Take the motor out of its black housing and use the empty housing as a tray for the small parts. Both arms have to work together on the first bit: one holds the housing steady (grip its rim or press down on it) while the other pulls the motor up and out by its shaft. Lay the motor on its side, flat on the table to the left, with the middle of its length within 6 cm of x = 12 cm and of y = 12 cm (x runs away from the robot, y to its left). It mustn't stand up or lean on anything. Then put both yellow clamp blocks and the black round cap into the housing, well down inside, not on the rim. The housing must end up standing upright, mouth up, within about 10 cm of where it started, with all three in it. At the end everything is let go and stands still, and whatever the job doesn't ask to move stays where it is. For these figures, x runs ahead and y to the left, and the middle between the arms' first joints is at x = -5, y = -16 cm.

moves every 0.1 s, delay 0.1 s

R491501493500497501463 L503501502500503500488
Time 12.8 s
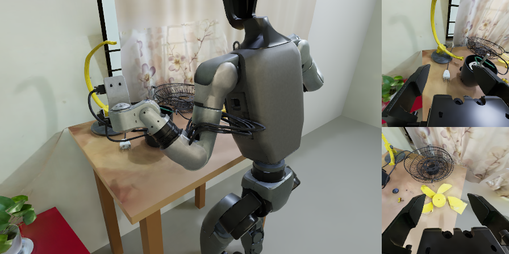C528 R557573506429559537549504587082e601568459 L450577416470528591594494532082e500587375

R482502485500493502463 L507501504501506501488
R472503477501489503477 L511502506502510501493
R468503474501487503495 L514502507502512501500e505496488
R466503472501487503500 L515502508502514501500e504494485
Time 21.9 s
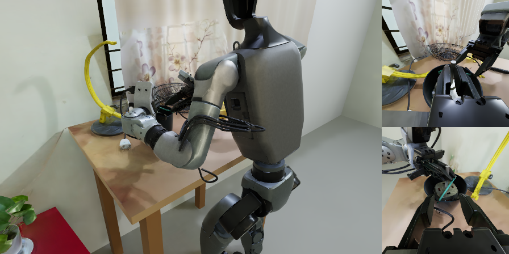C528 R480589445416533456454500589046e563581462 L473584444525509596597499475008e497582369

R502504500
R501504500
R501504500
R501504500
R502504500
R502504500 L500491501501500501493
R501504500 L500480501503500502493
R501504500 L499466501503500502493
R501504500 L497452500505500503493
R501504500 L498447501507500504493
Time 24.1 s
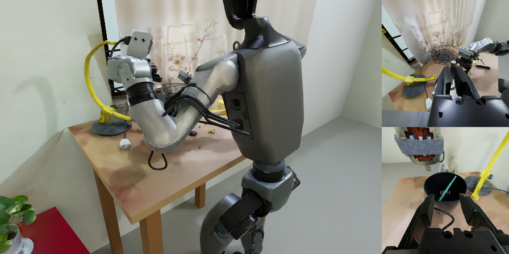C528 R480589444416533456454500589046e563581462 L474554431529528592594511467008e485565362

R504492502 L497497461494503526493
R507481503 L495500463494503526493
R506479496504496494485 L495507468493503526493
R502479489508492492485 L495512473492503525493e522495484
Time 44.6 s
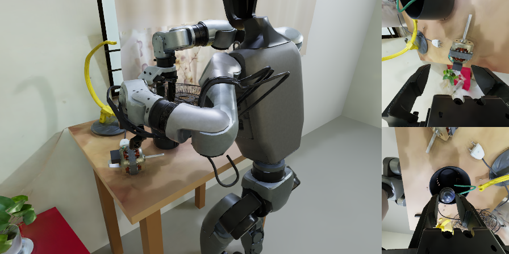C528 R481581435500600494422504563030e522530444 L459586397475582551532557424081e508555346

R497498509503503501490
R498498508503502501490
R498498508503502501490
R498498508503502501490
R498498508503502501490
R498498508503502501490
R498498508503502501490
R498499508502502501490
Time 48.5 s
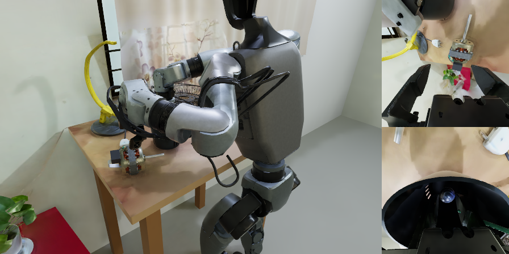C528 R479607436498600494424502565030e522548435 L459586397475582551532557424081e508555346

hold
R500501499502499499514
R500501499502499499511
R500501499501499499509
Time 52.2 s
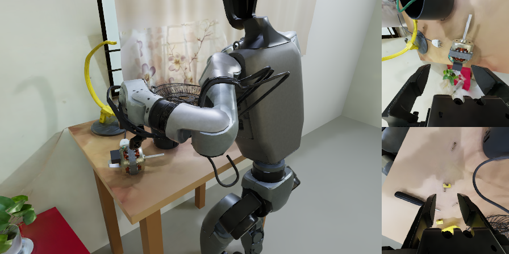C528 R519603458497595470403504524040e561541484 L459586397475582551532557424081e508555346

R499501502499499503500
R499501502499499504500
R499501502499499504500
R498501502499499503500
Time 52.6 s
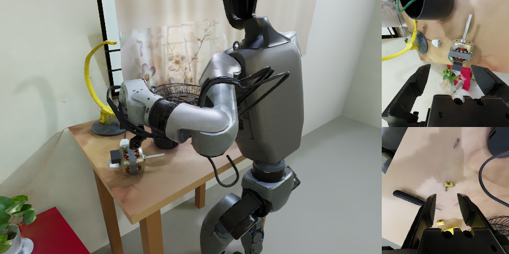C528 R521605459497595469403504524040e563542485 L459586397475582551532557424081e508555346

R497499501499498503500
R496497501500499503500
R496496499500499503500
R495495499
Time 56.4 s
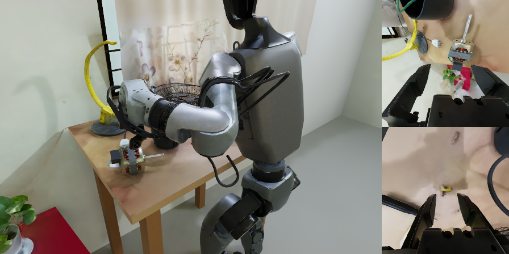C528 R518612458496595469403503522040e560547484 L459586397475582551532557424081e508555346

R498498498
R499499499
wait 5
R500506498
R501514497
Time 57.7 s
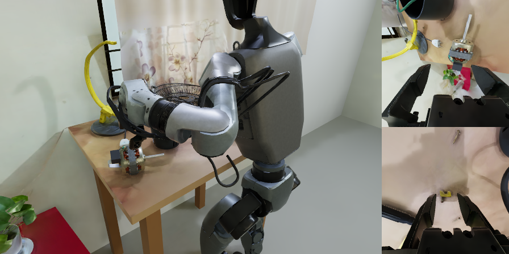C528 R518617456494595468403502523040e559550483 L459586397475582551532557424081e508555346

hold
hold
R501501501501500500460
R501501501501500500460
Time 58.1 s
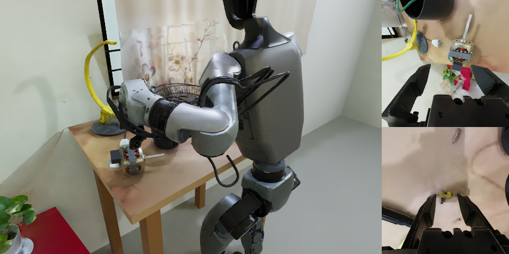C528 R517617456494595468403501523033e559551483 L459586397475582551532557424081e508555346

R501501500501500500475
R501501500500500499480
R501501500500500499480
R501501501500500499480
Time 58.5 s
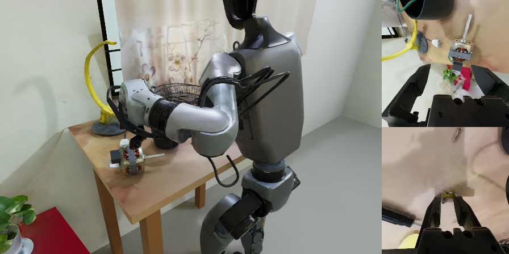C528 R517617456494595469403501523021e559551483 L459586397475582551532557424081e508555346

R499491500
R498481499
R492464495502501499490
R486452490503503499490
R479448486505506497490
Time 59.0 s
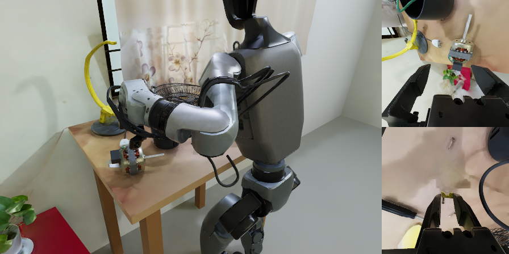C528 R515609456494596471403500523021e557546483 L459586397475582551532557424081e508555346

R476450483506509496490
R472452483508511495490e459479482
R471454484508512495490e458477475
R466464487508513497490
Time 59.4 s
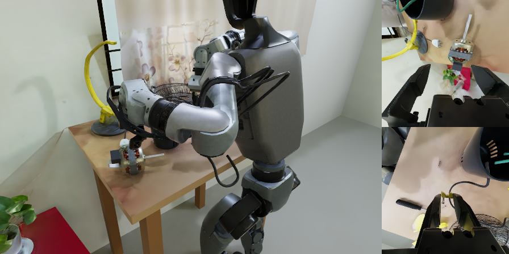C528 R506592449496598480404502529021e544537478 L459586397475582551532557424081e508555346

R466474488506512498490
R468483488505510498490
R468488490504509498490
R470493492504508499490
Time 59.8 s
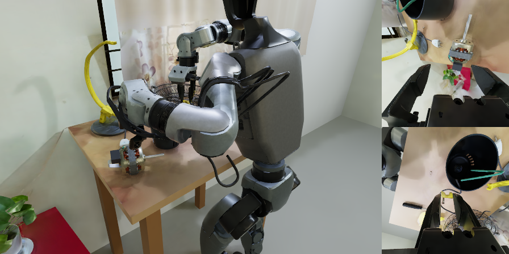C528 R494583443498599489408502538021e532531467 L459586397475582551532557424081e508555346

R473496495504507499490
R477496498504506500490
R482496499503504500490
R488497504502504501490
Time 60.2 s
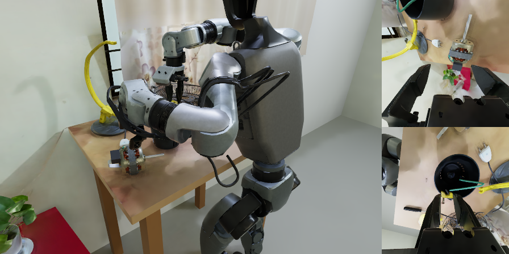C528 R486581439499600492410503543021e525530457 L459586397475582551532557424081e508555346

R490498502502502501490
R491498501502502500490e497494487
R490497501503502500490e496493485
R491498501501503500490
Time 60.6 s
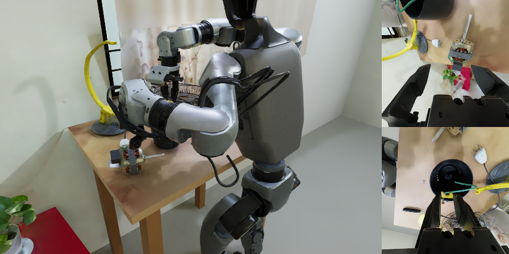C528 R483581438499600494410502544021e524529453 L459586397475582551532557424081e508555346

R491499502501503500490
R491498502502503500490
R492497503502502500490
R494498505502502501490
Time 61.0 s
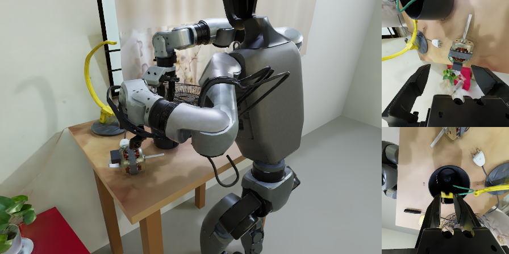C528 R480581436500600494411503545021e522529448 L459586397475582551532557424081e508555346

R496497507502502501490
R498498506502501501490
R498498506502501501490
R498499506
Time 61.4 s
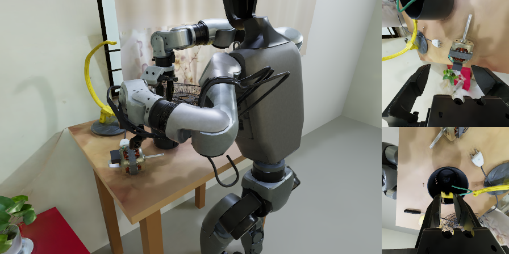C528 R480581436500600494411503546021e522529447 L459586397475582551532557424081e508555346

R498499506
R498498506
R499498506
R498498506
R498499506
R498499506502502501490
R498499506502502501490
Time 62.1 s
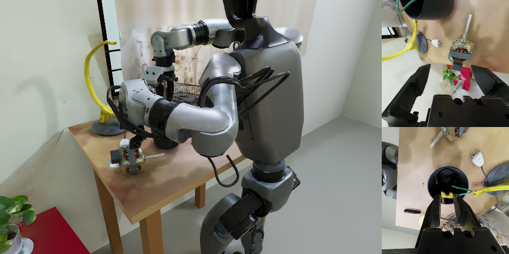C528 R480581436500600494411503545021e522530447 L459586397475582551532557424081e508555346

R499499506
R498509506
R497520506
R496531507
R495535509503501501490
R495530509503501502490
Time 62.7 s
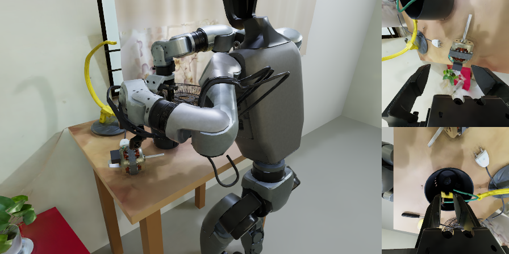C528 R480587435501600493411504546021e522533447 L459586397475582551532557424081e508555346

R495526509503501502490
R496523508503501502490
R496521508503501501490
R497516508503501501490
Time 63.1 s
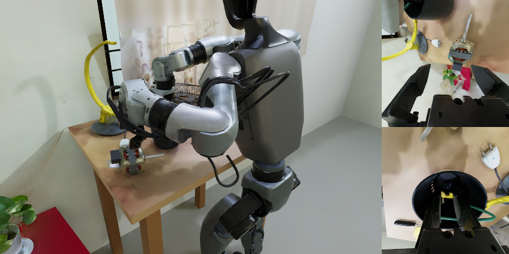C528 R479599436500600493411503546021e521541445 L459586397475582551532557424081e508555346

R497513507503501501490
R498509508503501501490
R498508506503500501490
R498507507503500501490
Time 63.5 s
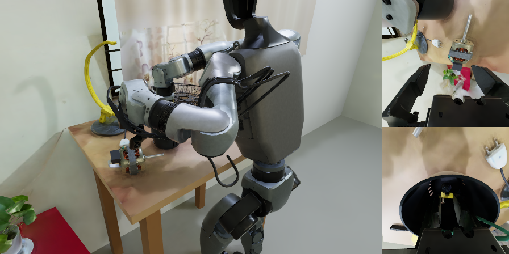C528 R479603436500600493412503547021e521544444 L459586397475582551532557424081e508555346

R498507507
R498508506
R498508507
R499506507
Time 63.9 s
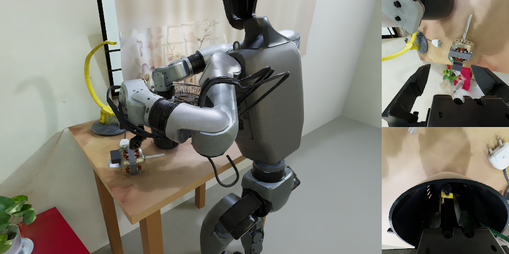C528 R479606435499600493411503546021e521546442 L459586397475582551532557424081e508555346

R499502507503501500490
R499501506
R499500508503501500514
R499500508503500500514
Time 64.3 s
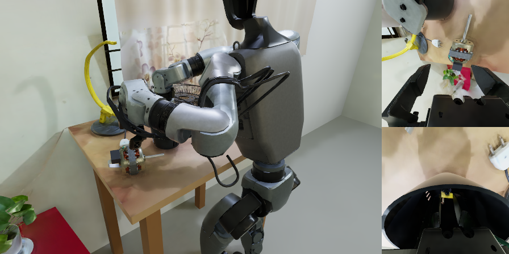C528 R478607436499600493412502547022e522547441 L459586397475582551532557424081e508555346

R500500506503500500511
R500500506
R500500506
R500500506
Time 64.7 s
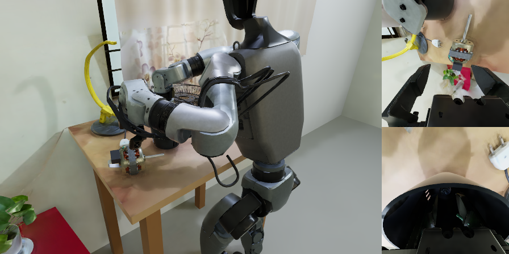C528 R478607436499600494411502546034e522547441 L459586397475582551532557424081e508555346

R499500507
R499500506
R499500506
R499500507
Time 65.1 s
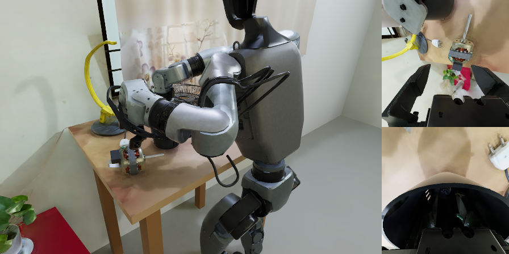C528 R478607436499600494412502547034e522547441 L459586397475582551532557424081e508555346

R500500506
R500500506
R500500505
R500500506
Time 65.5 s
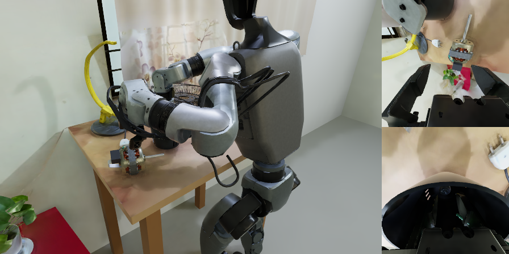C528 R478607436499600494412502547034e522547441 L459586397475582551532557424081e508555346

R500500506
R500500506
R499500506
R499500507
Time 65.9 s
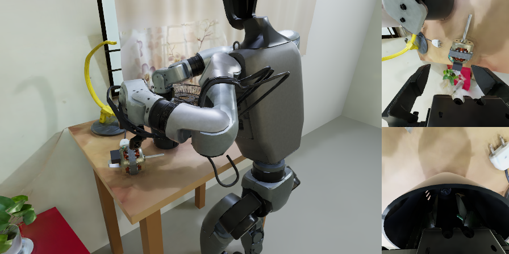C528 R478607436499600494411502546034e522547441 L459586397475582551532557424081e508555346

R499500507
R499500507
R500500507
R500500506
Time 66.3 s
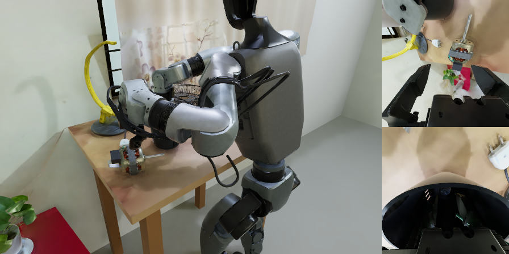C528 R478607436499600494412502547034e522547440 L459586397475582551532557424081e508555346

R500500505
R500500505
R500500506
R500500506
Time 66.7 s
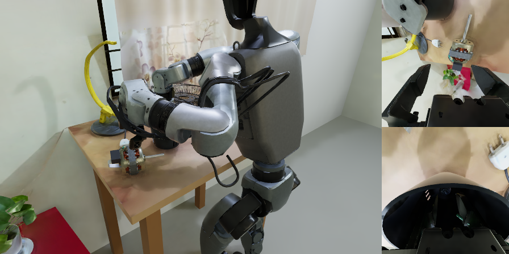C528 R478607436499600494412502547034e522547440 L459586397475582551532557424081e508555346

R500500506
R499500506
R499500506
R499500507
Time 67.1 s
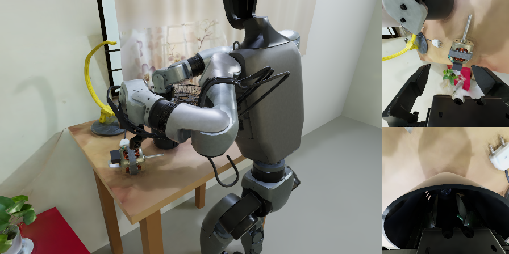C528 R478607436499600494411502546034e522547441 L459586397475582551532557424081e508555346

R500500507
R500500506
R500500506
R500500506
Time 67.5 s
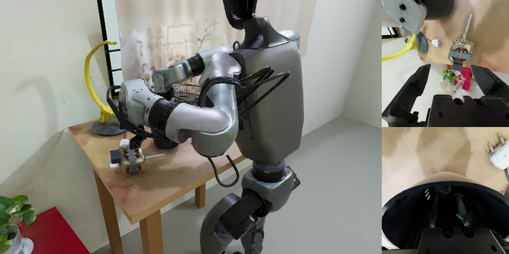C528 R478607436499600494412502547034e521547441 L459586397475582551532557424081e508555346

R500500505
R500500506
R500489506
R500478506
R502459503
R503448502
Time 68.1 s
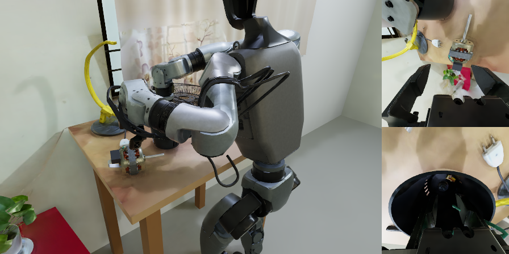C528 R478601437498600496411500546034e521543444 L459586397475582551532557424081e508555346

R508446500497501501500
R511449505495504503500
R517470509490507506500
R519489510488509508500
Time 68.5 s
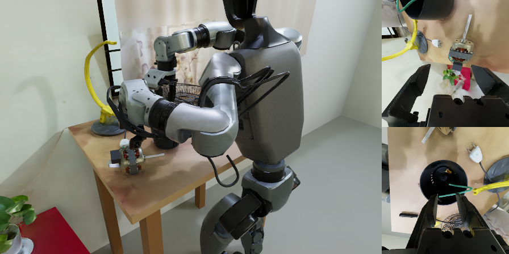C528 R479585439496600494413499549034e523531451 L459586397475582551532557424081e508555346

R520499514486511510500
R519499514487510512500
R518498512486509513500
R517497512486509513500
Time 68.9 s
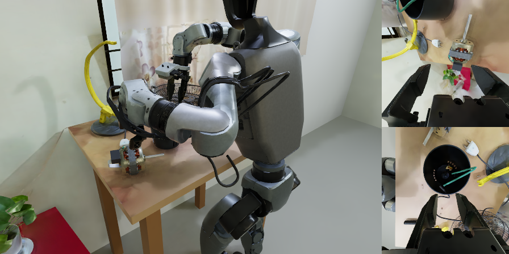C528 R486583445484596479421500561034e532534468 L459586397475582551532557424081e508555346

R516495513486510514500
R515494511487509514500
R517495515487511514500
R518496515488511514500
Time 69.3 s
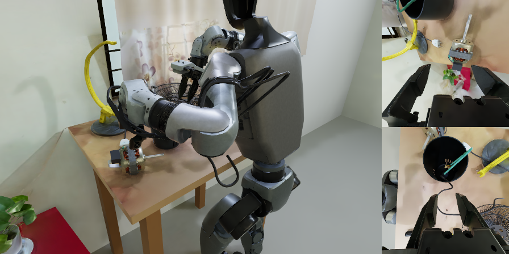C528 R494584451467588466431501572034e547544480 L459586397475582551532557424081e508555346

R521500516491512512500
R523503517495512510500
R520504515497510507500
R520506515499510506500
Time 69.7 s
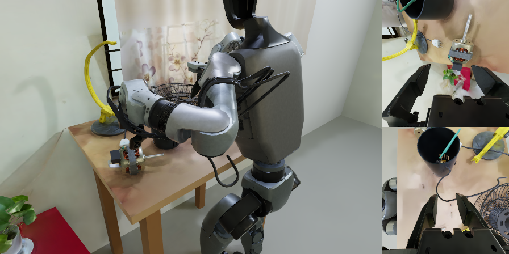C528 R504588459450579464446504584034e567553483 L459586397475582551532557424081e508555346

R522509516500512505500
R525511518500513504500
R524510518500513504500
R524511520500513503500
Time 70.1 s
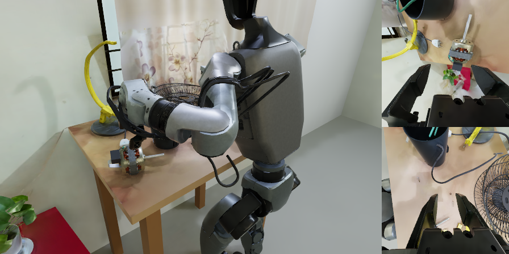C528 R514593466443577472461504592034e581556480 L459586397475582551532557424081e508555346

R523511520501513504500
R523512521501513504500e532501481
R524512522502513504500e530500479
R523511524503513503500
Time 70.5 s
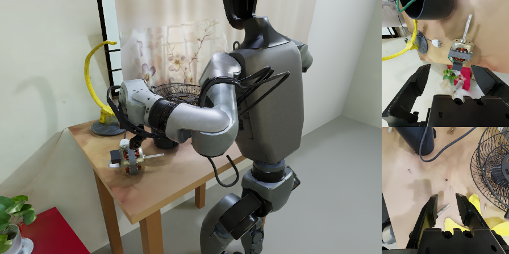C528 R523599471439577481476505597034e593556474 L459586397475582551532557424081e508555346

R523510525503513502500
R520509522502511503500
R517508519502510502500
R514507516502508502500
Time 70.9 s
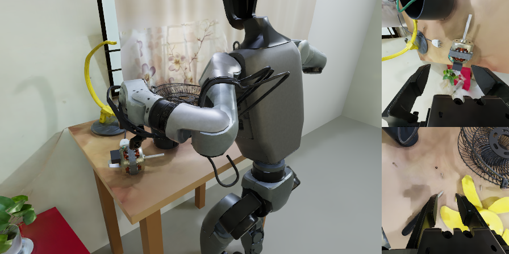C528 R533605479435575492493504600034e602555467 L459586397475582551532557424081e508555346

R512506513502506501500
R511505511501505501500
R508504508501504501500
R507504506501503500500
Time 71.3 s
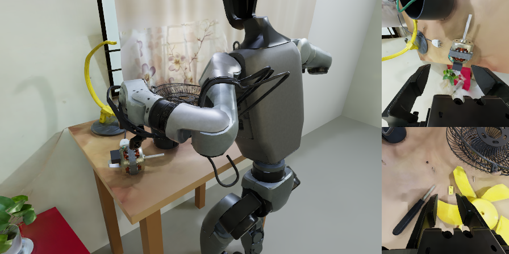C528 R537607483434575498501503600034e605555464 L459586397475582551532557424081e508555346

R507503504500503500500
R507504504500503500500
R507504504500503500500
R506504504500503500500
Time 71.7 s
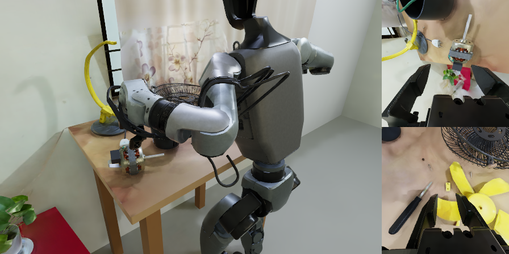C528 R539608485433575501505502600034e606555463 L459586397475582551532557424081e508555346

R505503502
R503501501
hold
hold
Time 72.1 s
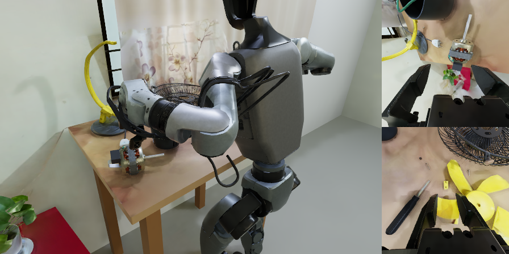C528 R540608486433574503507502600034e606555462 L459586397475582551532557424081e508555346

R502501499
R502501499
hold
hold
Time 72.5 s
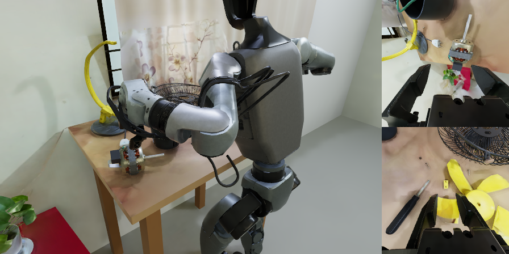C528 R540609485433575503507502600034e606555462 L459586397475582551532557424081e508555346

hold
R495507500500500500490
R489514500500500500490
R486520500500500500495
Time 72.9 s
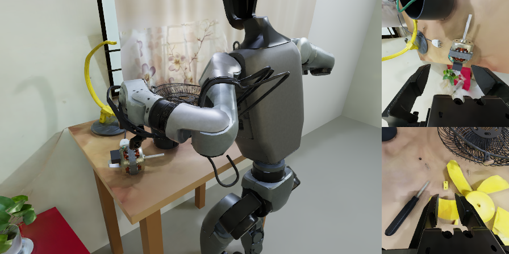C528 R539609486432574503507502600027e605556463 L459586397475582551532557424081e508555346

R488524499
R490522499
R492519499
R496512498
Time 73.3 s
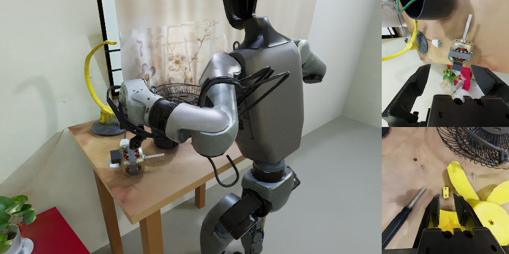C528 R534615486432573504507502600025e602562464 L459586397475582551532557424081e508555346

R499507498
R500503498
R499501498
R499501498499499499476
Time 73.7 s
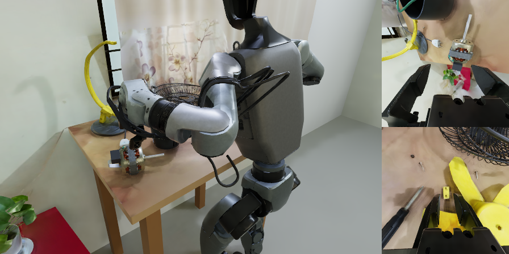C528 R533617486433574504507502600025e600564464 L459586397475582551532557424081e508555346

R499501498499499499476
R499501498499499500489
R500501498500500500491
R499501498500500500491
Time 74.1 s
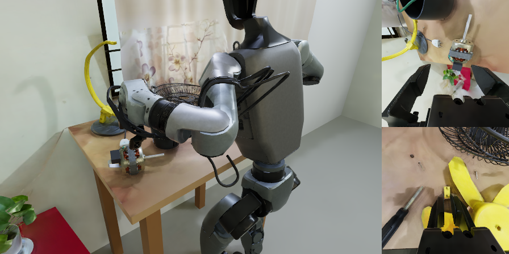C528 R533617486433575503507502600010e600564464 L459586397475582551532557424081e508555346

R499501498500500500491
R501490497
R504479497
R495464488499494500491
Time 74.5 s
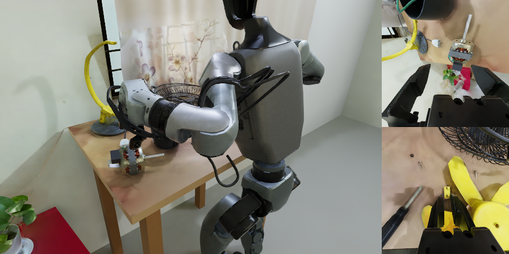C528 R534616486434575504507501600010e600562465 L459586397475582551532557424081e508555346

R484455480499490501491
R475462473499487500491
R473473470499487499491
R473482470499487498491
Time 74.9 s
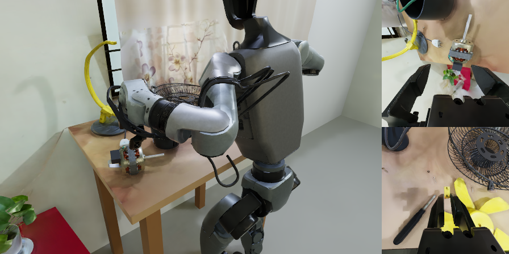C528 R530603482433574498498500600010e601557468 L459586397475582551532557424081e508555346

R485493477497491497491
R486494478498491497491
R481491476498489498491
R474486470499486498491
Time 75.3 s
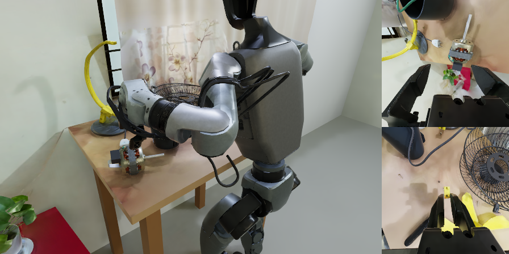C528 R522598476435575490486501599010e594558473 L459586397475582551532557424081e508555346

R485493479499490497491
R487494480499491496491
R482491478499489497491e466503509
R474485474500487498491
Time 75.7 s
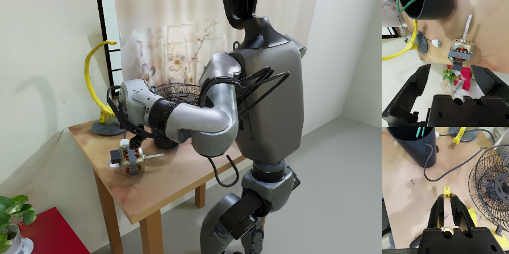C528 R512592467437575480470500596010e582559478 L459586397475582551532557424081e508555346

R486493484500492497491
R487494484500492496491
R481491481501490496491
R473485475501487496491e456479506
